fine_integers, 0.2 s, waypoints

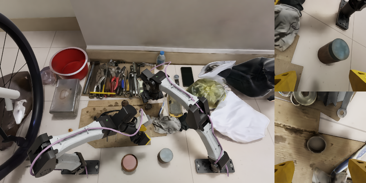R 368 -34 90, 6 9 -99, 32 -95 -7, 67. L 130 6 174, -11 -77 -63, -85 -25 46, 67. Camera -104 44 994, 51 1 -86, -1 -100 -1
36844,-3438,8958,-30222,-4874,-1063,6706,12955,623,17445,19628,-11774,4147,6749

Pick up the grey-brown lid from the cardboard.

36465,-2544,7722,-30829,-4565,-305,6610,15920,946,20175,18528,-6558,3314,6718
